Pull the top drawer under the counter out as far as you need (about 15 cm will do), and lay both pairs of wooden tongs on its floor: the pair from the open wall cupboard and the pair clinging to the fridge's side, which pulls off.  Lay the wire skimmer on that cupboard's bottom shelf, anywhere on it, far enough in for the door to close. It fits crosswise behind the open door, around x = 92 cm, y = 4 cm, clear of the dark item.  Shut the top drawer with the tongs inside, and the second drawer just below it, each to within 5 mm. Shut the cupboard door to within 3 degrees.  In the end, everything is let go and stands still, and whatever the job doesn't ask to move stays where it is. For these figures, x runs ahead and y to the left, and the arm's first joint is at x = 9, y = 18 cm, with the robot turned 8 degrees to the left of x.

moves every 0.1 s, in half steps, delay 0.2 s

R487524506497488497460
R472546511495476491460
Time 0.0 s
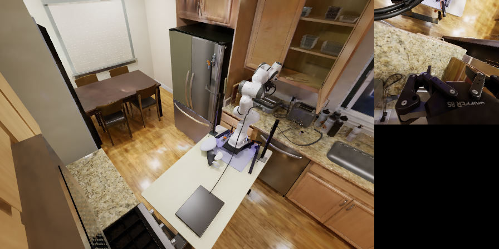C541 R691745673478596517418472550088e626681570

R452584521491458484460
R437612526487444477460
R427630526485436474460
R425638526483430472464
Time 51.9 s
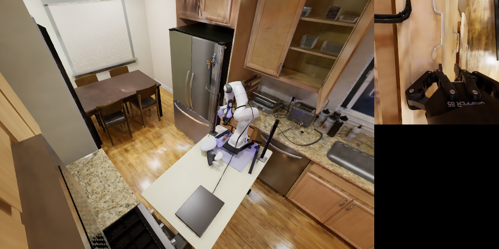C541 R637888705555582514436552443037e617725662

R533508519
R521508508
R515506502
R513506499
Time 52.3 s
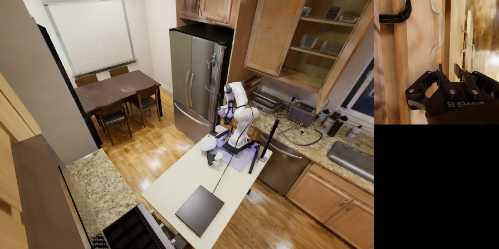C541 R641889709556581515437554444037e618727663

R513504499
R511504501
R511504501
R508502501
R506500500
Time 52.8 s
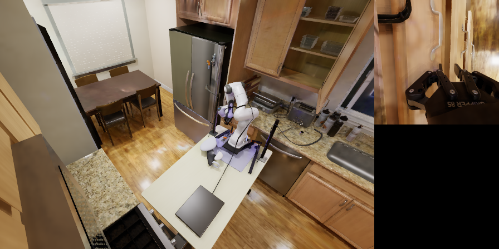C541 R642889708556581515437554444037e618727663

R504500502
R503498503
R503498503
R503498503
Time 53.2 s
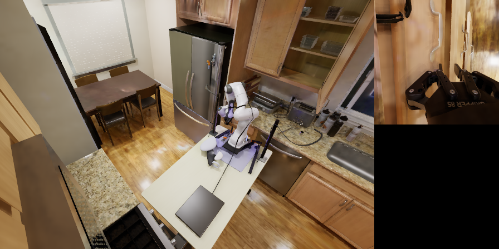C541 R643890708556582514437552443037e620727664

R503498503
R503498503
R503498503
R503498503
R503498503
R483500483
R464502462
R450514446
R435528432
R440558435
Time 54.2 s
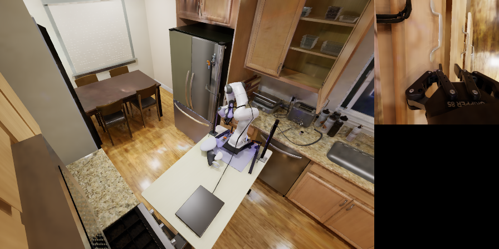C541 R642890707557581514437553443037e619728664

R455582446
R469588461506502500500
R479588476
R487572488
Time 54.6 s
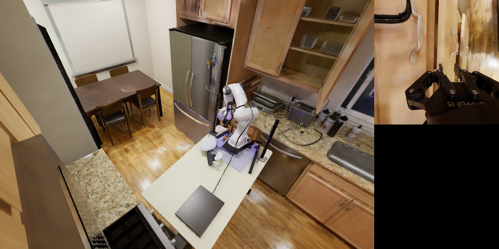C541 R637897701557581513438553442037e616733665

R489556496
R497534505
R503520513
R513510518
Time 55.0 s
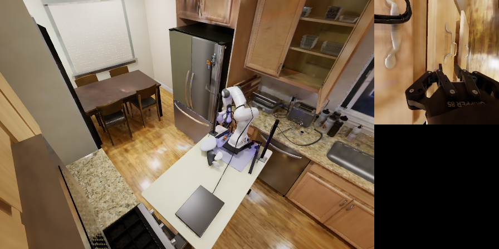C541 R638907700558580514439554442037e614742667

R524506527
R532504533
R535504536
R524504524
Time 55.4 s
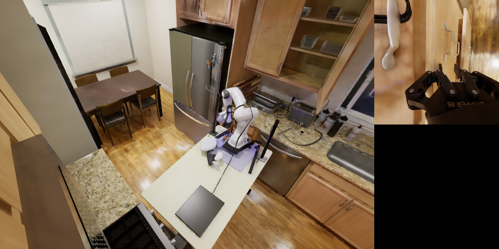C541 R641909703558580514439555444037e615745668

R509504511
R500504503
R500502503
R500502503
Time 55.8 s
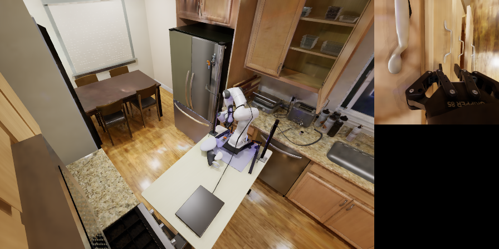C541 R644909707558581514437555444037e618745669

R500502503
R500502503
R500502503
R500502503
R500502503
R500502503
R500502503
R500502503
R484488485
R467476468
R451448447498498504500
R435422426498498507500
R437378419493498514500
R448342420490500522500
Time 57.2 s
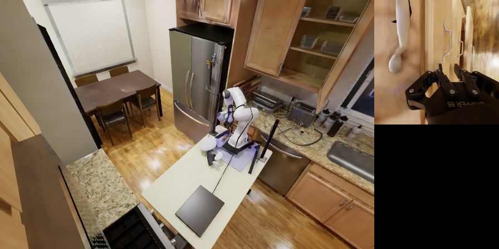C541 R642907704557581514438554443037e618741667

R465308424485502529500
R480288422479502534500
R487280418478502538500
R489278414476500540500
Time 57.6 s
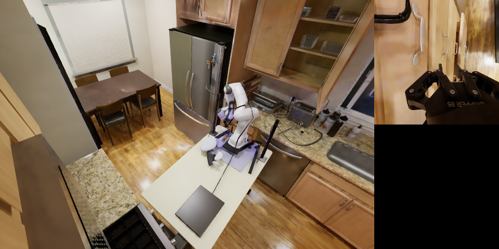C541 R638891701551585512436548440037e620726662

R484288413479500537500
R482300412481498536500
R500500500500500500500
R500500500500500500500
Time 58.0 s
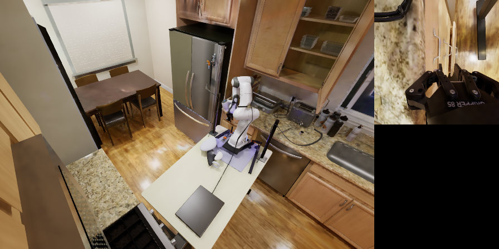C541 R640868697540592505430533437037e632704651

R501504502
hold
hold
hold
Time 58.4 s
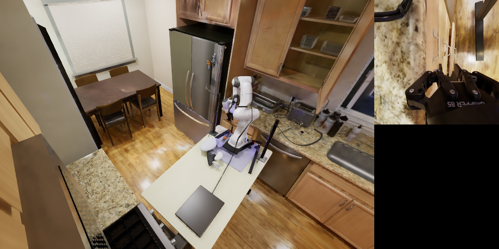C541 R640867697539592504431532435037e634702649

R489484491
R480466477
R477434464500504503500
R472402450498504507500
R478366439493502517500
R490340429489502523500
R515328423487506527500
R534326417488512529500
